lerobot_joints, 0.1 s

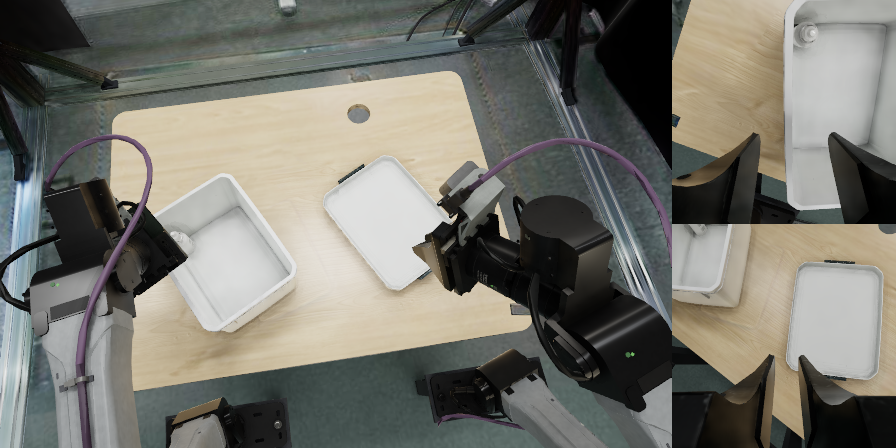R joints 19 44 60 -48 -17 -5, 205 -110 274, 67 54 -51, 58 -81 -9, 19. L joints 10 69 65 -57 -5 -18, 260 280 183, 46 17 -87, 48 -88 9, 55. Camera 50 35 826, 34 -5 -94, -15 -99 0
{"right_j1.pos": 18.9, "right_j2.pos": 44.2, "right_j3.pos": 60.1, "right_j4.pos": -48.2, "right_j5.pos": -17.0, "right_j6.pos": -4.5, "right_grip.pos": 22, "left_j1.pos": 10.4, "left_j2.pos": 69.2, "left_j3.pos": 65.5, "left_j4.pos": -57.2, "left_j5.pos": -4.9, "left_j6.pos": -18.4, "left_grip.pos": 63}

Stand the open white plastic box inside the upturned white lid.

{"right_j1.pos": 16.4, "right_j2.pos": 37.5, "right_j3.pos": 62.9, "right_j4.pos": -55.5, "right_j5.pos": -21.5, "right_j6.pos": -7.9, "right_grip.pos": 23, "left_j1.pos": 10.4, "left_j2.pos": 69.2, "left_j3.pos": 65.5, "left_j4.pos": -57.2, "left_j5.pos": -4.9, "left_j6.pos": -18.4, "left_grip.pos": 62}
